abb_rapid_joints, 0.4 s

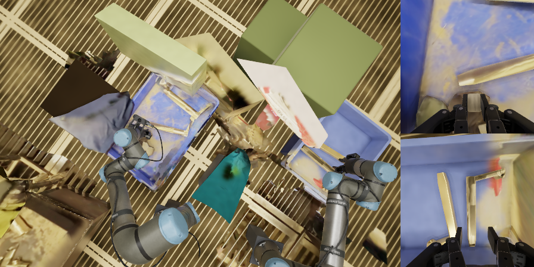R joints -92 -106 -91 -71 91 112, 594 -456 190, 0 0 -100, -91 41 0, 47. L joints -41 -102 -119 -42 80 59, 474 569 74, 23 -5 -97, -20 -98 0, 24. Camera 468 246 1404, 6 1 -100, 29 -96 0
T_ROB_R: MoveAbsJ [-92.1,-106.4,-90.9,-71.0,91.3,111.6], vmax, fine, tool0;
T_ROB_R: g_MoveTo 46.6;
T_ROB_L: MoveAbsJ [-41.2,-101.7,-119.3,-42.3,80.2,59.2], vmax, fine, tool0;
T_ROB_L: g_MoveTo 23.9;

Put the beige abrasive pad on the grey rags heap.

T_ROB_R: g_MoveTo 46.3;
T_ROB_L: MoveAbsJ [-32.1,-101.5,-127.2,-34.4,80.8,55.3], vmax, fine, tool0;
T_ROB_L: g_MoveTo 0.0;
